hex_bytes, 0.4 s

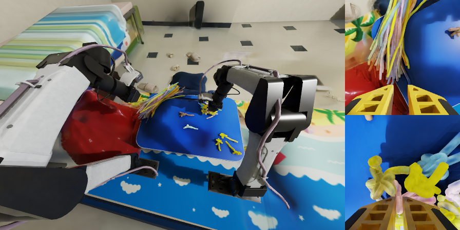R 185 529 298, -21 96 -17, 20 22 96, 5. L -203 352 288, 25 91 34, 82 0 -58, 15. Camera 562, -8 89 45, 100 8 0

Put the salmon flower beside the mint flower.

7C57EB6E87EF81081FFC4800800800800800800D77
